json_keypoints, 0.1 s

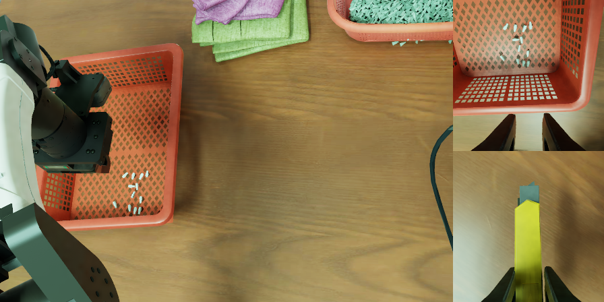R 320 -98 95, 41 24 -88, 56 -83 3, 20. L 271 407 163, 1 1 -100, 3 -100 -1, 19. Camera -1 -2 852, 38 30 -88, 14 -95 -27
{"right": {"points": [271.3, -127.2, 200.5, 308.8, -81.6, 94.1, 331.1, -114.3, 95.4]}, "left": {"points": [269.9, 405.7, 283.1, 271.2, 387.2, 162.9, 270.1, 426.3, 163.2]}}

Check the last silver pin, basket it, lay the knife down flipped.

{"right": {"points": [292.5, -161.1, 159.8, 330.4, -119.8, 53.2, 342.4, -135.8, 53.2]}, "left": {"points": [273.6, 408.7, 274.3, 273.2, 388.0, 154.5, 272.0, 427.9, 154.2]}}
